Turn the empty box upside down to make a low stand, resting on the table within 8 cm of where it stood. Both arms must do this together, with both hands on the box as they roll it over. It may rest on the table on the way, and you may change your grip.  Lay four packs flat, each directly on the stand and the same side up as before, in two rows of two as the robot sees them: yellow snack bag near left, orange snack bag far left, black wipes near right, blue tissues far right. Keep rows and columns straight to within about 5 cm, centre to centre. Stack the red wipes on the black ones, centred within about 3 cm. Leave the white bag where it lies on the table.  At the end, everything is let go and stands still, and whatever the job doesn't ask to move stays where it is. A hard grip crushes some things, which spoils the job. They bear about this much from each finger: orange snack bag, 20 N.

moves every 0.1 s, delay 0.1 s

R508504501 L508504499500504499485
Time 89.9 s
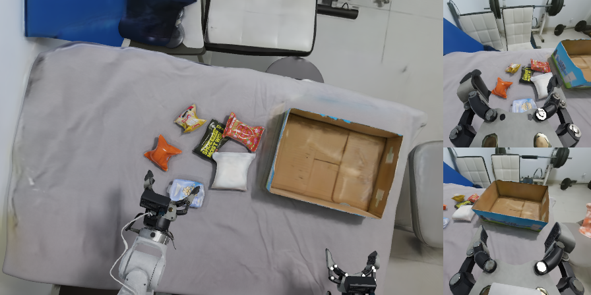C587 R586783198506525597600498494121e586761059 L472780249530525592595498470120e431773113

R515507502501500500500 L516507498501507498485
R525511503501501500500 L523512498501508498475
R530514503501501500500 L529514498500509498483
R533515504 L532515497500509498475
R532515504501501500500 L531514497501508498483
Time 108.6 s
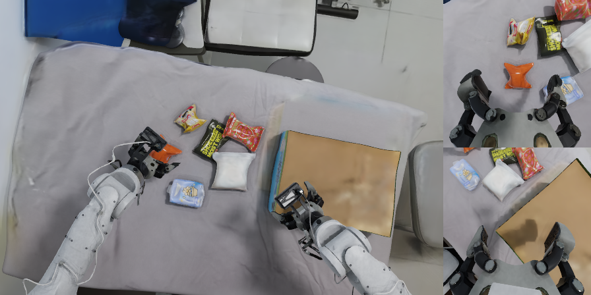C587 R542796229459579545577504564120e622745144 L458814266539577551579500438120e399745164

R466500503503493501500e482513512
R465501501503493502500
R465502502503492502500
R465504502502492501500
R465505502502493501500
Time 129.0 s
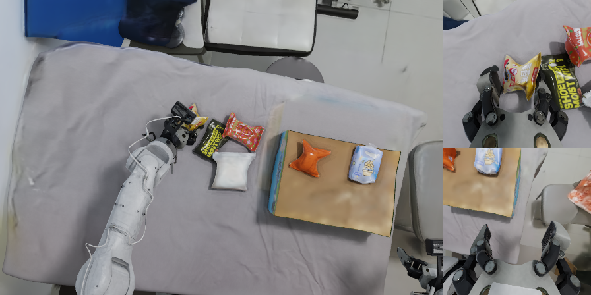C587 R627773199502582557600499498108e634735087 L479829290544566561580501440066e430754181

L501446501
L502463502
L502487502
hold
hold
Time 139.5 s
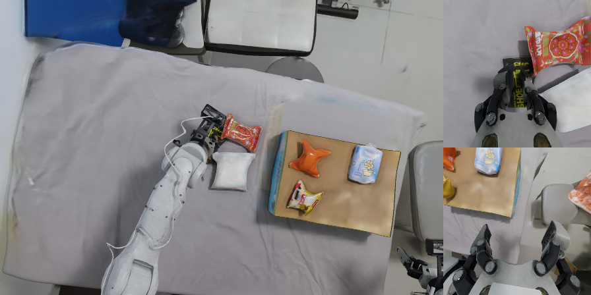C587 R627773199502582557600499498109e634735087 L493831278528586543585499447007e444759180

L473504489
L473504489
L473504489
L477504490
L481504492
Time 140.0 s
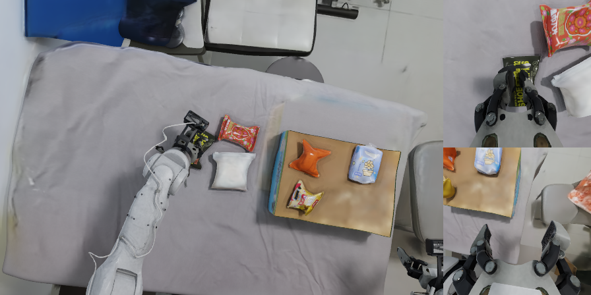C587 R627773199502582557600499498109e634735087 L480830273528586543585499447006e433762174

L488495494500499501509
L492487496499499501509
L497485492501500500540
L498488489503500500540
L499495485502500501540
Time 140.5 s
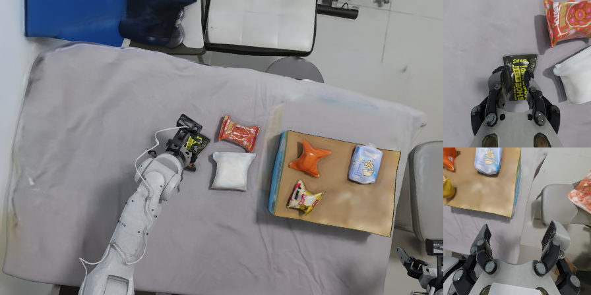C587 R627773199502582557600499498109e634735087 L477826270527586544585500447036e429762171

L499498491501499501540
L498497494501499500540
L497497494501500500540
L498497493500500501532
L499497493500499501518
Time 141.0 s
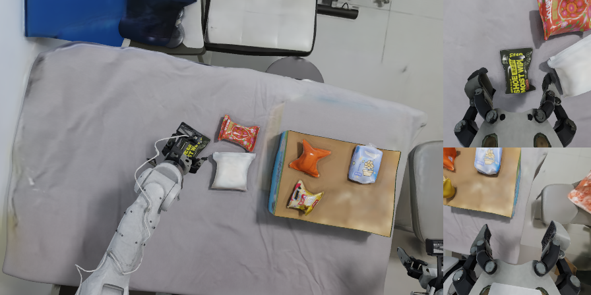C587 R627773199502582557600499498109e634735087 L477824266526585546585502447108e425764166

L499496493501499500506
L498497493
L497499495
L498500498
L498500500
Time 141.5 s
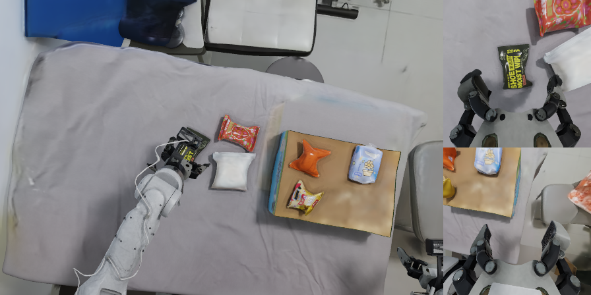C587 R627773199502582557600499498109e634735087 L478823263526585546585502447119e424765164

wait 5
L498510502501498501500
L498519503501496501500
L500526500500497501500
L501526499
L500521498
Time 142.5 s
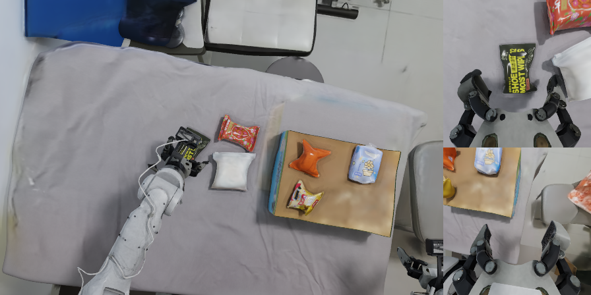C587 R627773199502582557600499498109e634735087 L476829265523584549587505451119e426766163

L501516497
L501509498499500500460
L502505498499500500460
L502502499500500500460
L502501499500501500460
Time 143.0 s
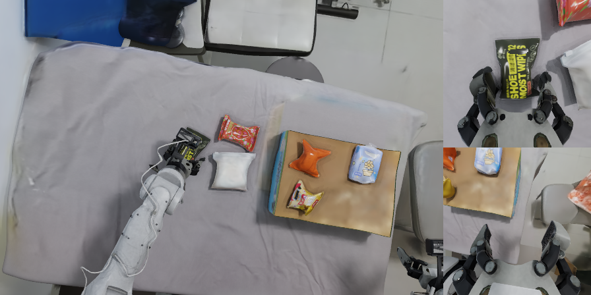C587 R627773199502582557600499498109e634735087 L476834264522585548588504452082e427766163

L501500499500501500460
L501500500500500500460
L501500500500500500460
L501500500500500500460
L501488500
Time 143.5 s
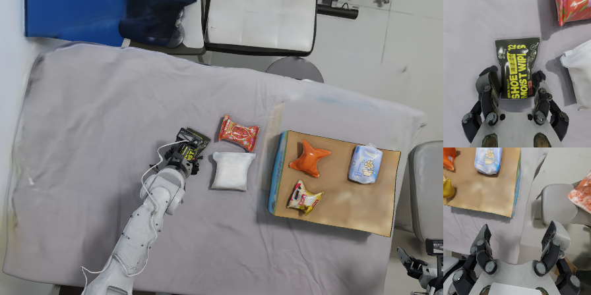C587 R627773199502582557600499498109e634735087 L476834264522585548587505452069e427766163

L501476500
L500458502
L499447502
L500463504
L500485504
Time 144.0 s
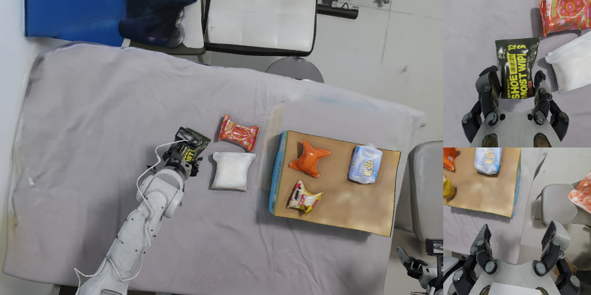C587 R627773199502582557600499498109e634735087 L477819264522585548587504451069e424765164

hold
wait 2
L508489497500502500490
L517479494500505500490
L528466493501506499490
L534459490501506499490
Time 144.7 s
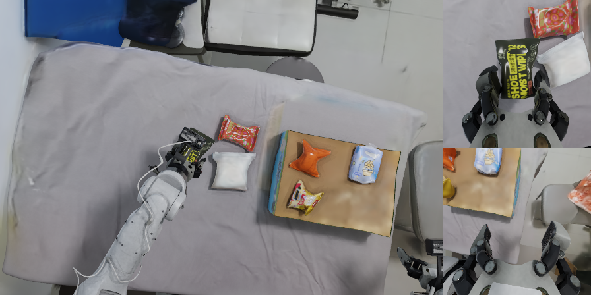C587 R627773199502582557600499498109e634735087 L481812262524585547585504448069e424764166

L538455490501507499490
L538456490501507499490
L536461491501506499490e505488520
L534466490501506499490e503485521
L529473491502506501490
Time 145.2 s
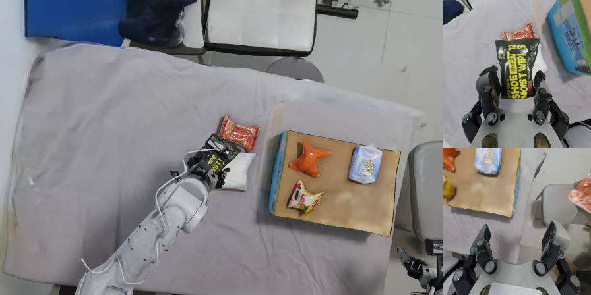C587 R627773199502582557600499498109e634735087 L499792256530585543579503439069e428761173

L529477491501506500490
L532483490500507500490
L533485490501506500490e506485519
L534490489501506500490e504483519
L531493491501506501490
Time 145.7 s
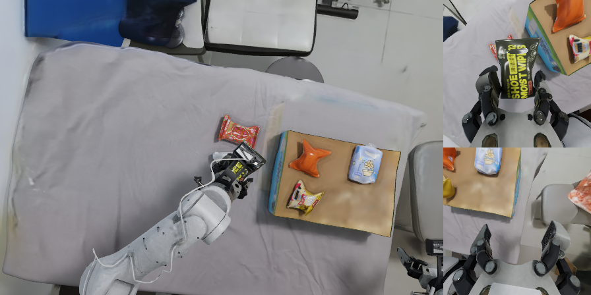C587 R627773199502582557600499498109e634735087 L514783250535585540573503431069e433756181

L533496490500506500490
L534498489500506500490e514490513
L534499489500506500490e512487514
L533499490501506501490
L534499489501506500490
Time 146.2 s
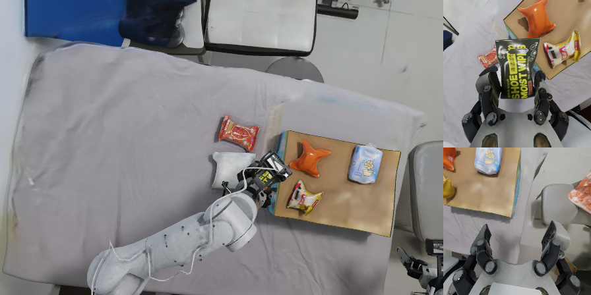C587 R627773199502582557600499498109e634735087 L533782243539585536564504423069e441750187

L534499489500506500490
L534499489500506500490e518487512
L534499489501506500490e517484512
L533499491501506501490
L534499489500506500490
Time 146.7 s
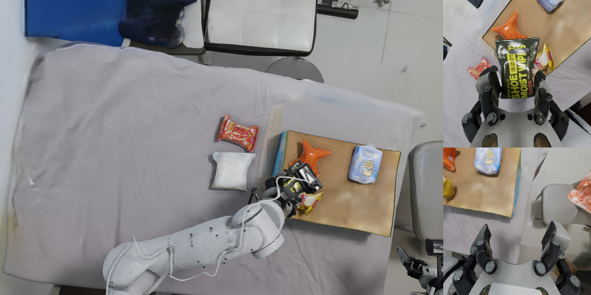C587 R627773199502582557600499498109e634735087 L549782238542585532556503417069e450747191

L534499488500506500490
L534500488500506500490e523487505
L534499489501506500490e523485506
L532499491502506501490
L534500489500506500490
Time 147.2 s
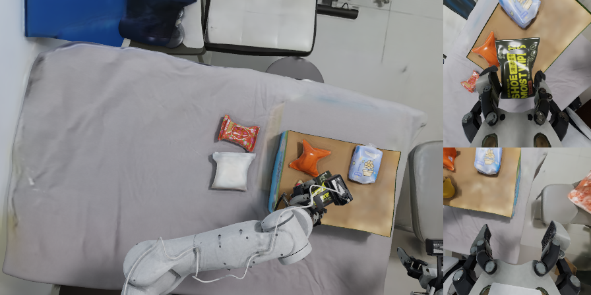C587 R627773199502582557600499498109e634735087 L566782232546585528547503412069e462742192

L534502488500506500490
L533505489500506500490
L533507489500506500490
L531511490500505500490
L530515489500506500490
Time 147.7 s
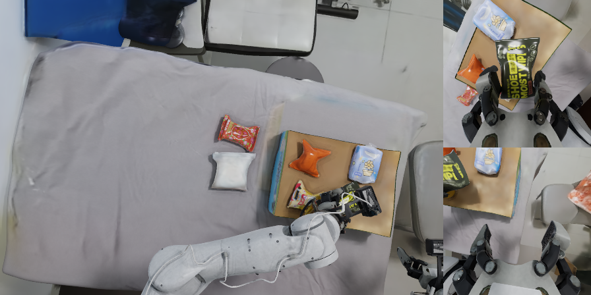C587 R627773199502582557600499498109e634735087 L583784225549584522537503407069e476739190

L526521491500503501490e524493491
L523525493e523494489
L516522495
L511518496
L506521498
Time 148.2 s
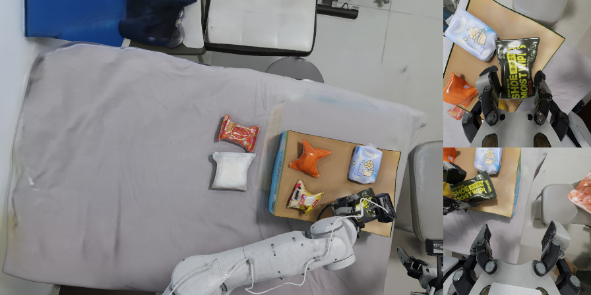C587 R627773199502582557600499498109e634735087 L595794221549585521534503406069e487737185

L501524499
L499520500
L499514500
L501506499500501500526
L500502499500501500526
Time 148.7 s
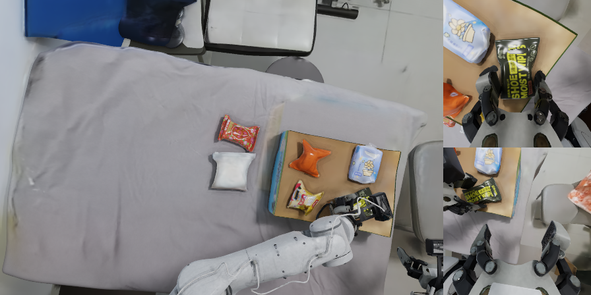C587 R627773199502582557600499498109e634735087 L596803221549585520534503406071e490738182

L501498500500500500522
L501497500500500500506
L500490500e497492507
L500483500e496490509
L500476503
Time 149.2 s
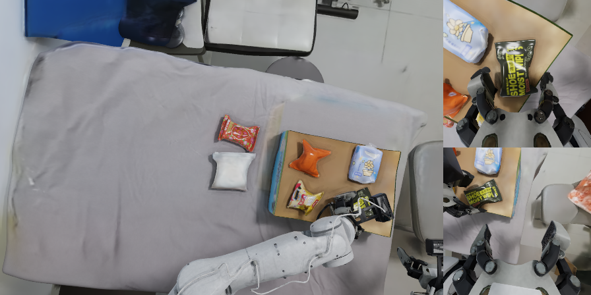C587 R627773199502582557600499498109e634735087 L596799221549585520534502406094e489737183

L500473501
L501481501
L501493502
hold
hold
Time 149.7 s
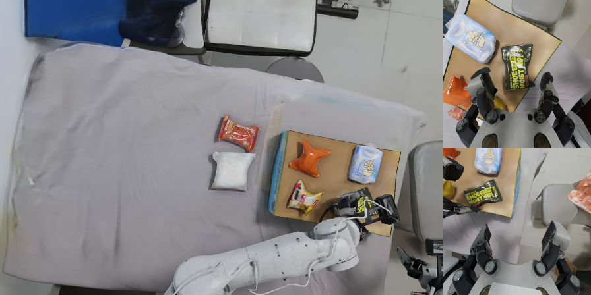C587 R627773199502582557600499498109e634735087 L596792221549585520534503406094e488734186

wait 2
L493498506501498499500
L487496511502495499500
L479496516502494499493
L476494517501495498493
L472494521501495498491
L473494521501495499495
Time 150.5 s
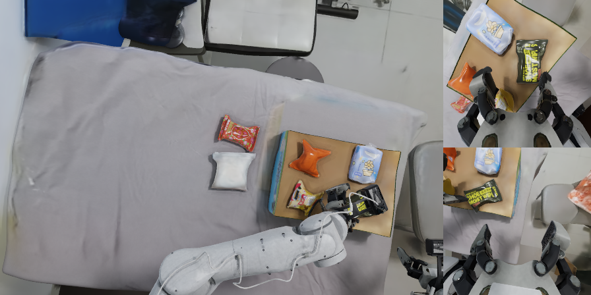C587 R627773199502582557600499498109e634735087 L585790229549583527542504410086e478737190

L473495521502495499494
L473496520502495498500
L472498520501494498494
L473498521502494499495
L474498521502495499493
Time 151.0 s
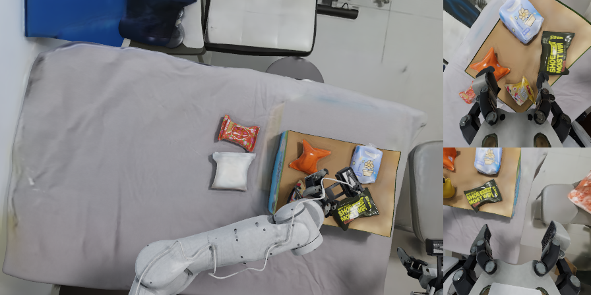C587 R627773199502582557600499498109e634735087 L573788239548581533551506414079e467738194

L473498521502495498495
L472499521502494498494
L472500521501494499500
L473500521501495499493
L473500521502495499495
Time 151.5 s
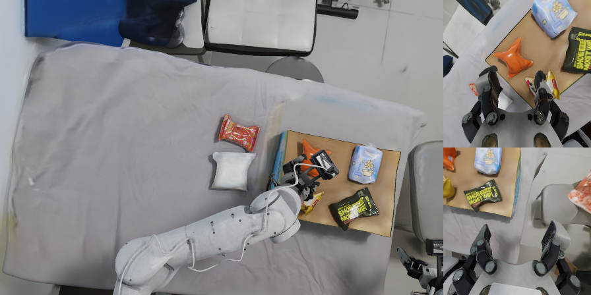C587 R627773199502582557600499498109e634735087 L559787251546579540559507419069e456740195

L473502520502494499493e483508496
L473502521502494499500e484508496
L473506519501495498494
L473507520502495499500
L473512519502494499494
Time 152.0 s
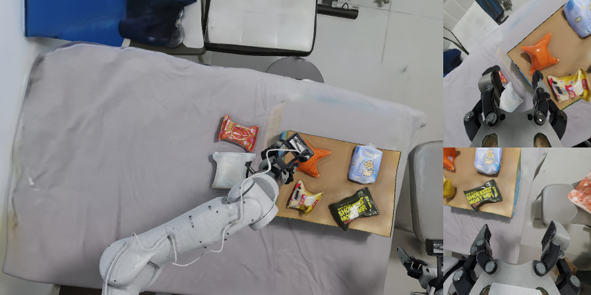C587 R627773199502582557600499498109e634735087 L543788263543576548567508427059e447742194

L475514519502494499495
L475520518501494500500
L476522518501494500500
L478525516502494500500
L479527515502495500500
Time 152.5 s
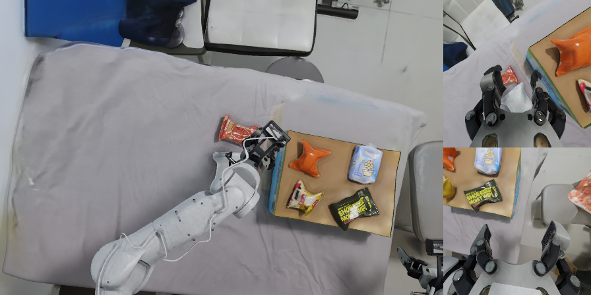C587 R627773199502582557600499498109e634735087 L533796272540574555574509433055e442745192

L480530512501495499500
L480531512501494500500
L488520507500496500500
L491516505501497500500e503509494
L491516507502497500500
